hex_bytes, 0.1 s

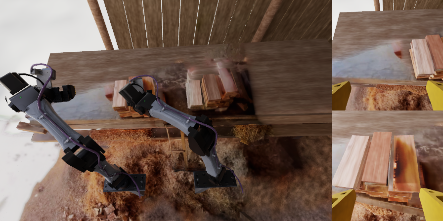R -148 732 515, -16 63 76, 98 1 20, 76. L -468 598 451, -3 65 76, 100 0 4, 93. Camera 959, -1 87 50, 100 1 0

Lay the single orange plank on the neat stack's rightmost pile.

800800800800800800306800800800800800800000
